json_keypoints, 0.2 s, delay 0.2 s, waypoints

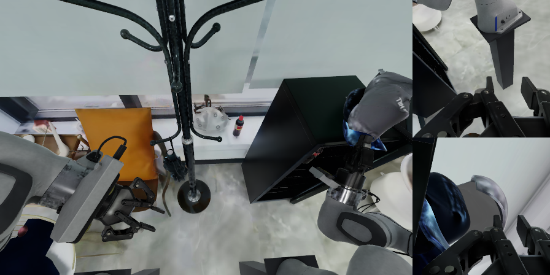R 395 -553 1155, 73 -29 62, -52 36 77, 25. L 192 100 1159, -26 -72 -64, -86 47 -19, 38. Camera 129 -6 1617, 53 -6 -84, -6 -100 3
{"right": {"points": [307.6, -517.8, 1080.0, 406.3, -560.8, 1137.3, 383.3, -544.6, 1171.9]}, "left": {"points": [222.4, 186.6, 1235.6, 166.5, 113.5, 1153.2, 216.8, 85.9, 1164.4]}}

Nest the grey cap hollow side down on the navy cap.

{"right": {"points": [288.3, -510.2, 1069.9, 385.8, -554.1, 1128.7, 362.7, -538.1, 1162.5]}, "left": {"points": [221.9, 186.9, 1235.4, 166.5, 113.1, 1153.4, 216.5, 86.1, 1164.4]}}
